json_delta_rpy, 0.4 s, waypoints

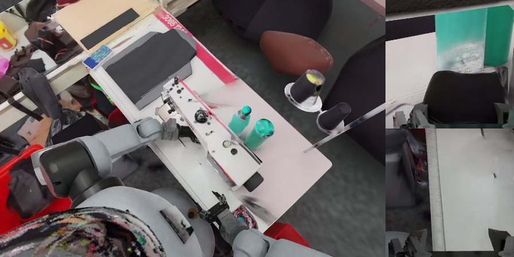R 198 9 130, 6 64 -77, 99 -10 0, 70. L 425 190 86, 77 -53 -34, -56 -83 1, 69. Camera 118 -10 1069, 23 27 -94, 76 -65 0

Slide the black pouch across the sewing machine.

{"right": {"position": {"x": 0.0, "y": 0.0, "z": -0.2}, "rotation": {"roll": -0.4, "pitch": 0.1, "yaw": -0.5}, "grip": 0.70}, "left": {"position": {"x": -13.0, "y": 32.2, "z": -0.6}, "grip": 0.40}}
